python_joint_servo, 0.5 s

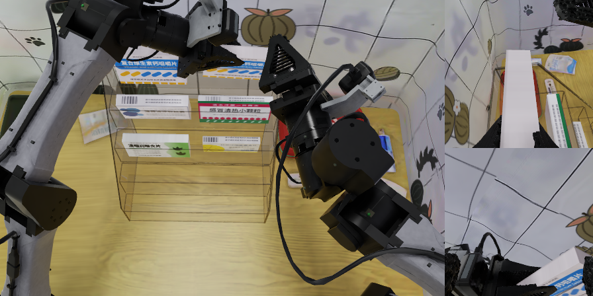R joints 44 61 56 13 33 56, 319 -128 423, 98 19 11, 18 -47 -86, 94. L joints -31 125 146 -63 49 48, 382 -60 354, 3 -89 -46, -98 7 -19, 18. Camera -47 -26 869, 45 -1 -89, -1 -100 1
right.servo_j([0.773, 1.062, 0.979, 0.218, 0.577, 0.982])
right.gripper.move(0.094)
left.servo_j([-0.539, 2.188, 2.541, -1.106, 0.849, 0.832])
left.gripper.move(0.018)

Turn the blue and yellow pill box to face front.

right.servo_j([0.705, 1.019, 0.947, 0.169, 0.494, 1.013])
left.servo_j([-0.528, 2.140, 2.533, -1.096, 0.840, 0.868])
left.gripper.move(0.033)
